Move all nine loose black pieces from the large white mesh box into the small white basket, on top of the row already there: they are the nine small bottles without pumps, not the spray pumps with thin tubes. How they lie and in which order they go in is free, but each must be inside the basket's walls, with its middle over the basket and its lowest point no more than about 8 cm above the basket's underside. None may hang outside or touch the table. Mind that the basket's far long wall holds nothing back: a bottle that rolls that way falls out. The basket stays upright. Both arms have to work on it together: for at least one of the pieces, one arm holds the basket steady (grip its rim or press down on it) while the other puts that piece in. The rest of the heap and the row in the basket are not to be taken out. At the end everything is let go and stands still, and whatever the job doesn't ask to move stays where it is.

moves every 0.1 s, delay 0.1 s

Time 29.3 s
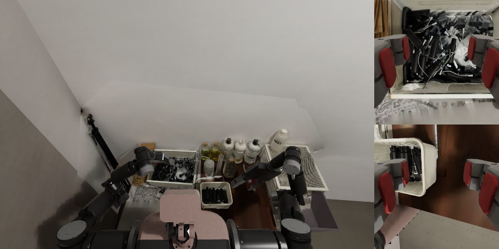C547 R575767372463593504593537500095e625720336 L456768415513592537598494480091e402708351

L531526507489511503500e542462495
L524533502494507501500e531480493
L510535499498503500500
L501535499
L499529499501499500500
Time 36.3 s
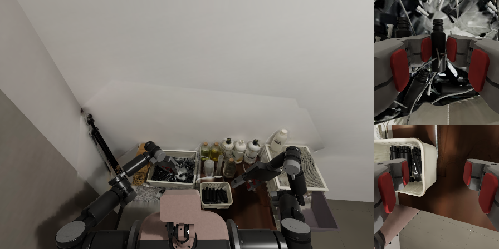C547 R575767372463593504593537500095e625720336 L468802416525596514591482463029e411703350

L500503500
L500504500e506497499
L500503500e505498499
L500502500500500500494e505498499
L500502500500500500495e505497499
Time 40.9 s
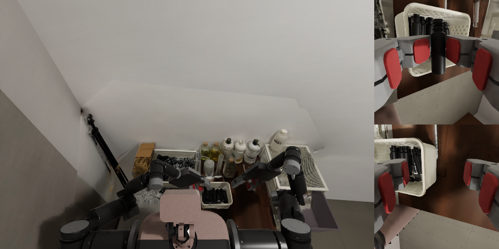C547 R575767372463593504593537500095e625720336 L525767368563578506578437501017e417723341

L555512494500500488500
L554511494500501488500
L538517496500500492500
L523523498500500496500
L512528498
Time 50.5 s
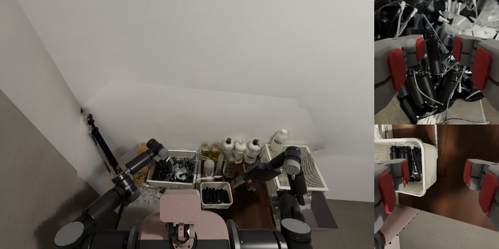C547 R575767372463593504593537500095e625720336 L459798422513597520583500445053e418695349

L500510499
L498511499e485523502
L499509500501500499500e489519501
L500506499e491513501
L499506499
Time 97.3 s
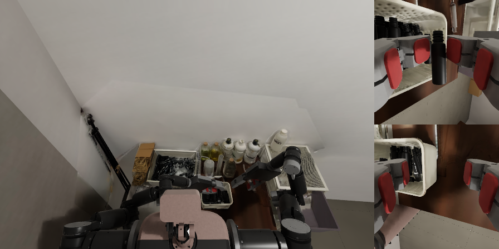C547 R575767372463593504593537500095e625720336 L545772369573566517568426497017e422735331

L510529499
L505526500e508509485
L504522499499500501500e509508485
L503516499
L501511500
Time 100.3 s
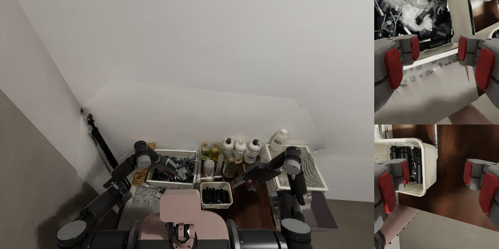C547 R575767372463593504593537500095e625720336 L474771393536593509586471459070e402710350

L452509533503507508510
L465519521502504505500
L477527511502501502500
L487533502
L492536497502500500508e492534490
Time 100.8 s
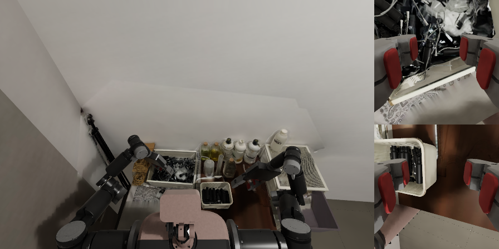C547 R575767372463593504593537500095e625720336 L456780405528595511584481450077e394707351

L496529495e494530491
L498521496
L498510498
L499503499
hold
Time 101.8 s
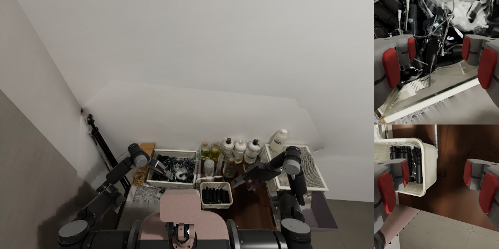C547 R575767372463593504593537500095e625720336 L455790404529595513584482449081e391718348

hold
L500500500500500500505
hold
hold
L500500500500500500506
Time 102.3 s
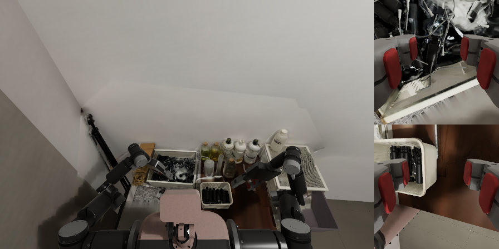C547 R575767372463593504593537500095e625720336 L455790404528595513584482449079e391718348

L500500500
hold
L500500501500500500505
hold
hold
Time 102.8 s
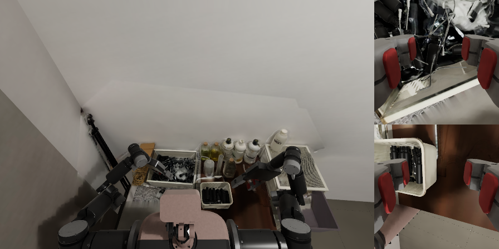C547 R575767372463593504593537500095e625720336 L454790404528595513584482449079e391718348

hold
hold
hold
hold
hold
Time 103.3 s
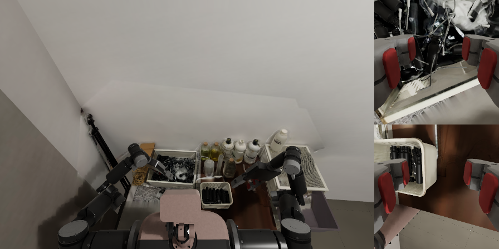C547 R575767372463593504593537500095e625720336 L454790404528595513584482449082e391718348

hold
hold
hold
hold
hold
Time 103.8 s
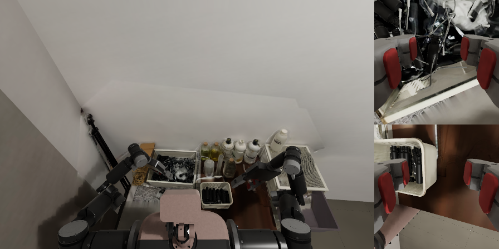C547 R575767372463593504593537500095e625720336 L454791404528595513584482449080e391718348

hold
hold
hold
hold
hold
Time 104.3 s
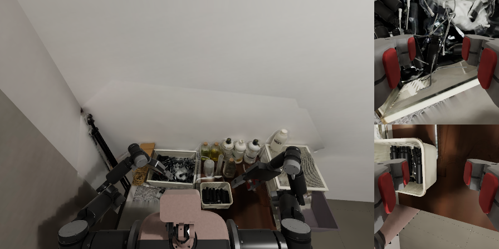C547 R575767372463593504593537500095e625720336 L454791404528595513584482449082e391718348

hold
hold
hold
hold
hold
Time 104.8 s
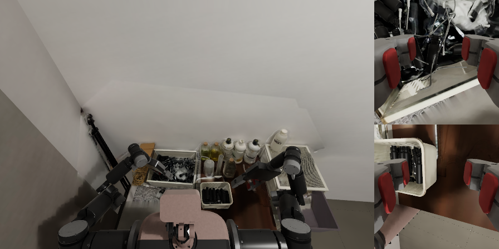C547 R575767372463593504593537500095e625720336 L454791404528595513584482449082e391718348

hold
hold
hold
hold
hold
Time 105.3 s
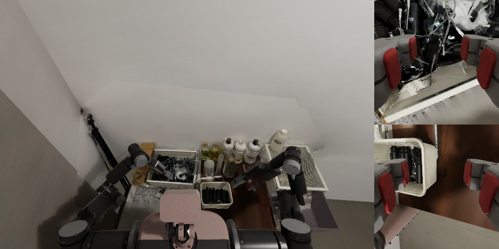C547 R575767372463593504593537500095e625720336 L454791404528595513584482449080e391718348

hold
hold
hold
hold
hold
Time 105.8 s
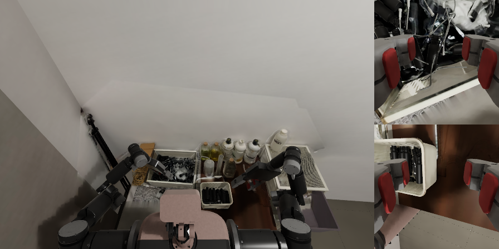C547 R575767372463593504593537500095e625720336 L454791404528595513584482449082e391718348

hold
hold
hold
hold
hold
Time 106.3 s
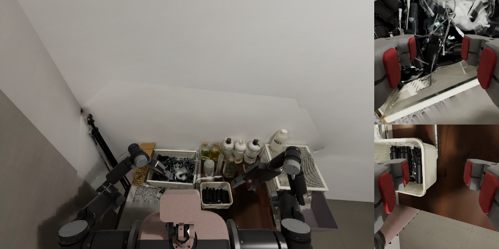C547 R575767372463593504593537500095e625720336 L454791404528595513584482449081e391718348

hold
hold
hold
hold
hold
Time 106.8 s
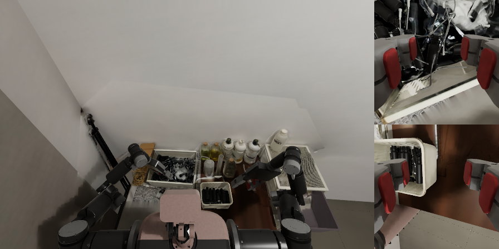C547 R575767372463593504593537500095e625720336 L454791404528595513584482449079e391718348

hold
hold
hold
hold
hold
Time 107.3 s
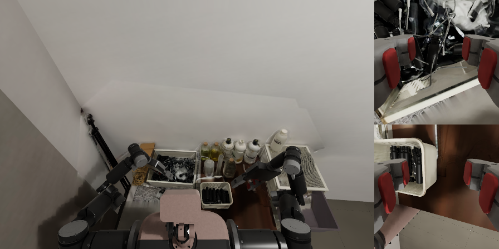C547 R575767372463593504593537500095e625720336 L454791404528595513584482449080e391718348

hold
hold
hold
hold
hold
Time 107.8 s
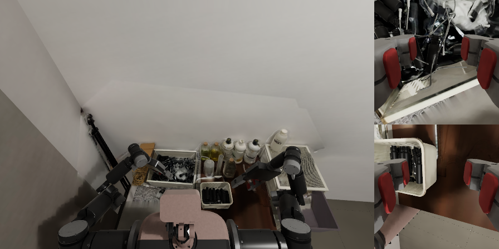C547 R575767372463593504593537500095e625720336 L454791404528595513584482449081e391718348

hold
hold
hold
hold
hold
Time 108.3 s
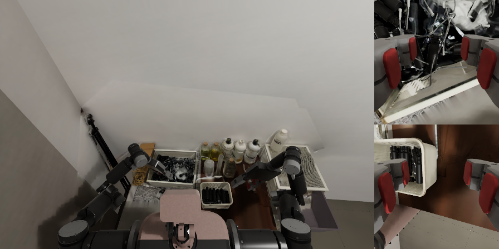C547 R575767372463593504593537500095e625720336 L454791404528595513584482449079e391718348

hold
hold
hold
hold
hold
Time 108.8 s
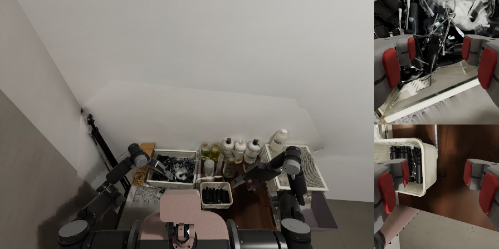C547 R575767372463593504593537500095e625720336 L454791404528595513584482449083e391718348

hold
hold
hold
hold
L500500500500500500505
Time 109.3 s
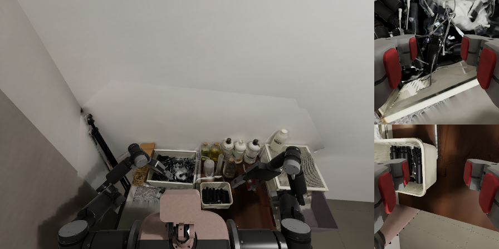C547 R575767372463593504593537500095e625720336 L454791404528595513584482449080e391718348

hold
hold
hold
L500503499499502503460
L501508499497504506460
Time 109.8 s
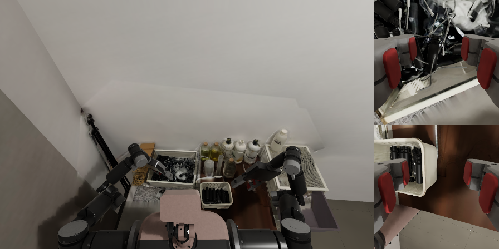C547 R575767372463593504593537500095e625720336 L454791404528595513584482449080e391718348

L503508500497505507506
L502508499498504508500
L502508499498504508500
L502508499497505507507
L502505500498503505500
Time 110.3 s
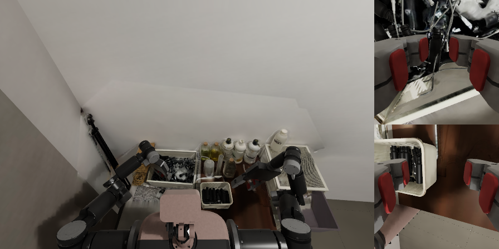C547 R575767372463593504593537500095e625720336 L454797403515599505582491443039e403709350

L501505500
L501507500
L500510500501500500500
L500510500
L500510499501500499500
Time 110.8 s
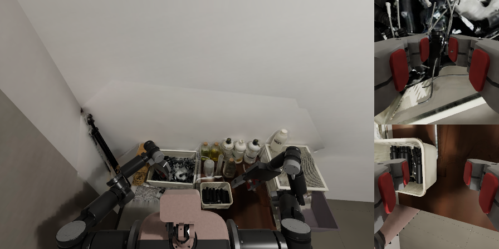C547 R575767372463593504593537500095e625720336 L455799403512599505581493441037e408706350

L500510499501500499506
L499508499
L500504500
L500503500
L499502500
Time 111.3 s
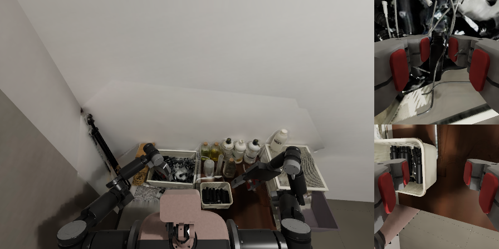C547 R575767372463593504593537500095e625720336 L456803404513599507581493441037e406710350

hold
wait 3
L500500500500500500494
L500500500500500500495
L500502500500500500495
L500503500500500500495
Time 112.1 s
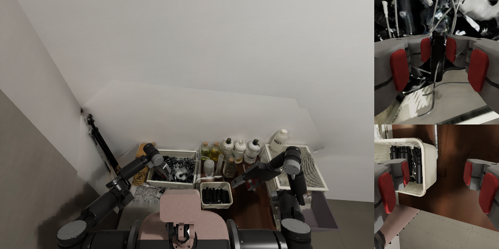C547 R575767372463593504593537500095e625720336 L455803404513599507580494441027e406710350

L500503499
L500503499
L500503500500500500494
L500503500
hold
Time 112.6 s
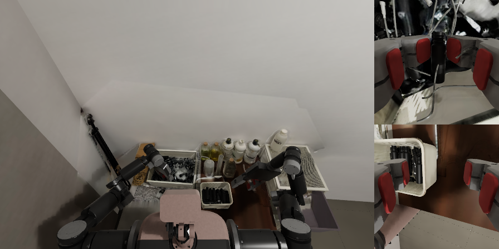C547 R575767372463593504593537500095e625720336 L456804404513599507580494441017e406711349

hold
hold
hold
hold
hold
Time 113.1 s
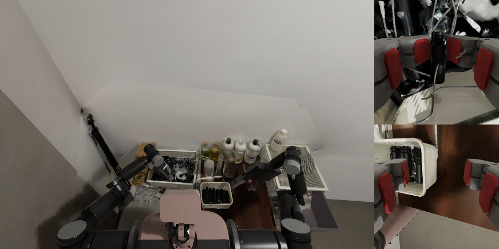C547 R575767372463593504593537500095e625720336 L456805404513599507580494441017e406710350

hold
L500494504
L501487509
L502476509
L503467507
L506455506502500500500
L506446507e508467501
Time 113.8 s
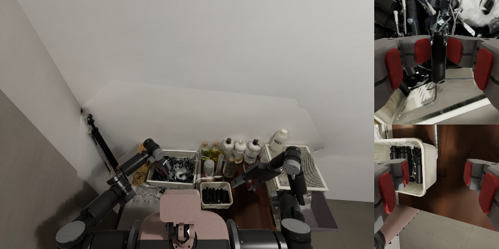C547 R575767372463593504593537500095e625720336 L455795406512599506581494442017e410701350

L507448507502501499500
L506453505
L504467504
L503479503
L502492501
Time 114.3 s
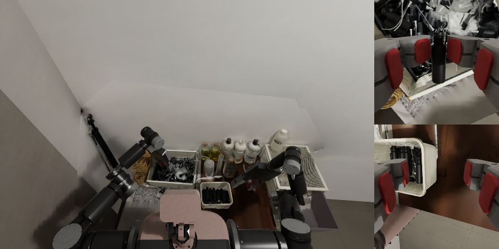C547 R575767372463593504593537500095e625720336 L458772409513599510581495441017e415685349

L502498501
hold
hold
L508499494499498498500
L516498488498495496500
L528498478497492493500
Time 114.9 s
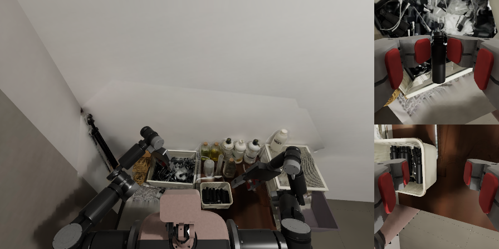C547 R575767372463593504593537500095e625720336 L459770409514598510581494442017e415687349

L538497470496489491500
L545497464495487489500
L549496461494486487500e499535496
L550496460494487487500e499533495
L548497460495487488500
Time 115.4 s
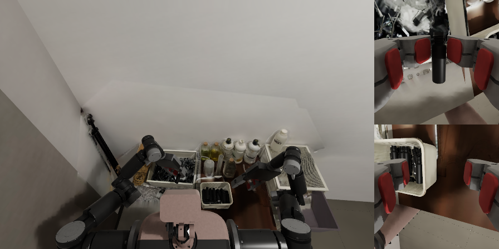C547 R575767372463593504593537500095e625720336 L483767390533594506589471466017e416705348

L550497460495486488500
L551497460494486488500e505529489
L553500466495488488500e501523491
L553504474497491489500
L555508484500496489500
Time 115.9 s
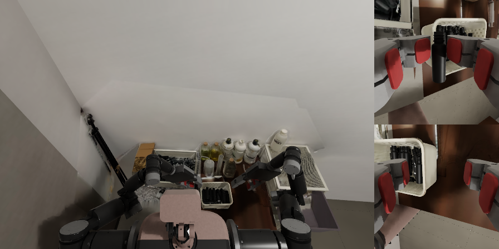C547 R575767372463593504593537500095e625720336 L510766372551585509586449493017e419720342

L556510491503500490500
L551513497503501492500e506509492
L549513499503501492500e506506493
L533519501502501496500
L520524499501501499500
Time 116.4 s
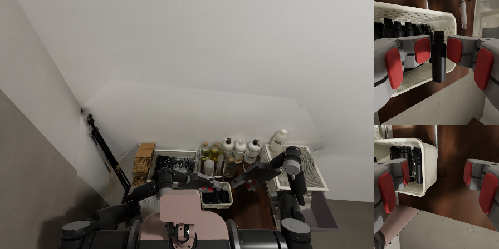C547 R575767372463593504593537500095e625720336 L538772369565575513576436491017e424727336

L512525499
L507528499
L504525499
L503520499
L501514499e504509490
